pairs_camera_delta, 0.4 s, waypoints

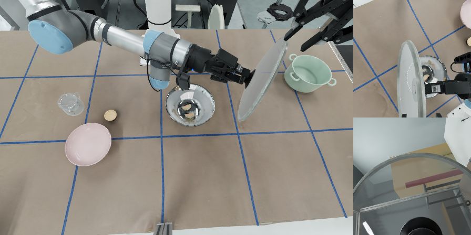R 195 -120 480, 89 42 -18, 9 21 97, 45. L 248 -159 333, -24 30 92, -86 -51 -6, 40. Camera 807, 3 -41 -91

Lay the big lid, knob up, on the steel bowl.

R: position x=+0 y=+0 z=+0 rotation rx=+0.0 ry=-0.1 rz=-0.1 grip=-40 | L: position x=+31 y=-10 z=-59 rotation rx=+0.1 ry=+0.0 rz=+0.0 grip=+1
